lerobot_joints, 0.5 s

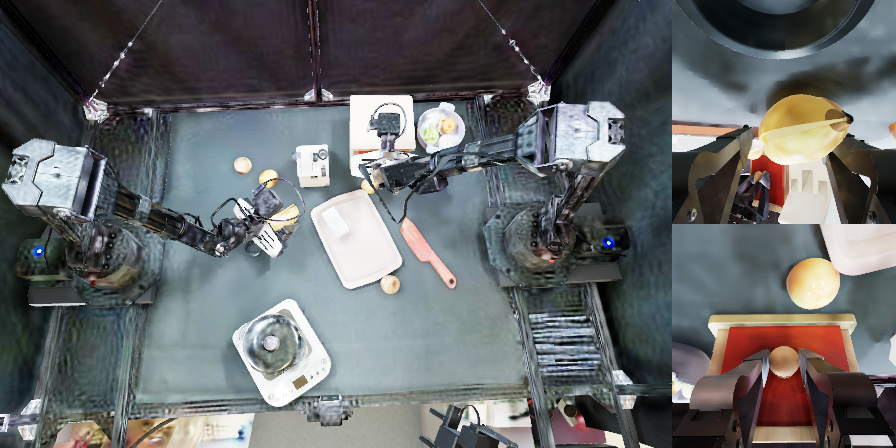R joints -16 12 30 -48 50 112, 206 -142 62, 59 -3 -81, 6 100 1, 23. L joints -2 15 52 -61 -37 26, 93 86 21, 48 -62 -62, 79 61 0, 45. Camera -284 -14 951, 36 -1 -93, -5 -100 0
{"right_j1.pos": -15.5, "right_j2.pos": 11.7, "right_j3.pos": 30.1, "right_j4.pos": -48.2, "right_j5.pos": 49.8, "right_j6.pos": 111.6, "right_grip.pos": 38, "left_j1.pos": -2.3, "left_j2.pos": 15.0, "left_j3.pos": 52.0, "left_j4.pos": -60.6, "left_j5.pos": -37.0, "left_j6.pos": 26.4, "left_grip.pos": 74}

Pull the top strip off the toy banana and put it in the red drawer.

{"right_j1.pos": -16.9, "right_j2.pos": 12.1, "right_j3.pos": 29.6, "right_j4.pos": -48.6, "right_j5.pos": 49.2, "right_j6.pos": 110.7, "right_grip.pos": 12, "left_j1.pos": -3.7, "left_j2.pos": 15.0, "left_j3.pos": 51.7, "left_j4.pos": -59.3, "left_j5.pos": -36.0, "left_j6.pos": 26.3, "left_grip.pos": 73}
